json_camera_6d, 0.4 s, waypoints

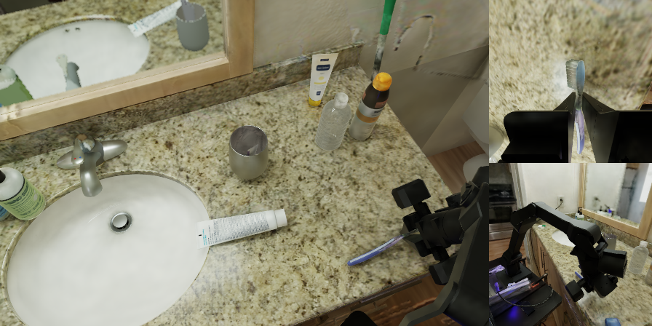R 324 143 765, -19 26 95, 38 91 -18, 5. Camera 758, -1 -52 -85
{"arm": {"position": [0.324, 0.143, 0.765], "rotation": [0.905, -0.325, 0.273, 0.379, 0.908, -0.177], "gripper": 0.005}}

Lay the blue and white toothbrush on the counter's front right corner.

{"arm": {"position": [0.324, 0.147, 0.772], "rotation": [0.909, -0.310, 0.278, 0.368, 0.911, -0.189], "gripper": 0.000}}
